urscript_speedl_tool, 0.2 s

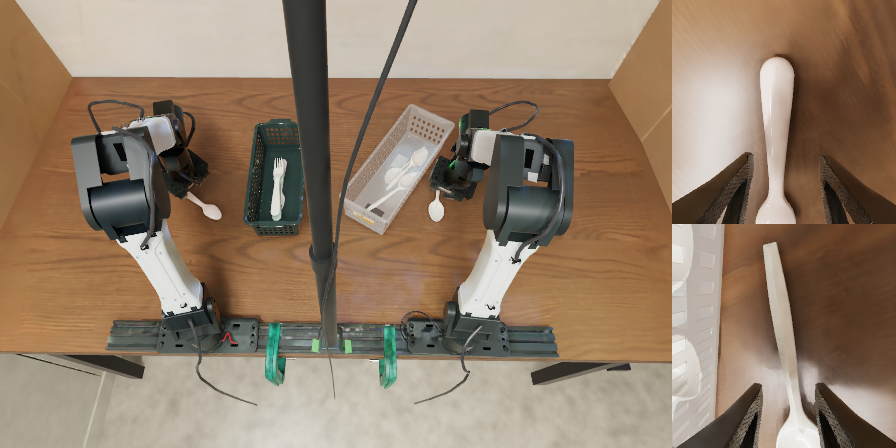R 246 813 533, -16 96 22, 90 24 -37, 33. L -362 802 535, -14 98 12, 60 -1 80, 42. Camera 838, -1 88 48, 100 1 0

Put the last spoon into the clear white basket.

speedl(in_tool([-0.007, 0.009, 0.032, 0.00, 0.00, 0.01]), a=5) # right
rq_move(163) # right
speedl(in_tool([-0.005, -0.001, 0.032, 0.01, -0.01, 0.00]), a=5) # left
rq_move(135) # left
